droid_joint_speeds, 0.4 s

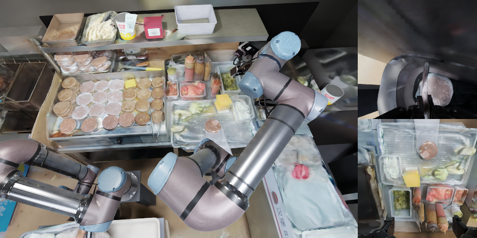R joints 46 -126 110 -95 -70 -42, 376 -336 420, 48 1 -88, -2 100 -1, 88. L joints 160 -28 142 -184 -84 60, -72 543 -279, -19 -28 -94, -20 95 -25, 9. Camera -175 -19 1025, 49 -2 -87, -6 -100 -2

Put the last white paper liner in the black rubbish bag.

[0.00, 0.00, 0.00, 0.00, 0.00, 0.00, 0.00, 0.00, 0.39, -0.20, -0.20, 0.00, 0.00, 1.00]
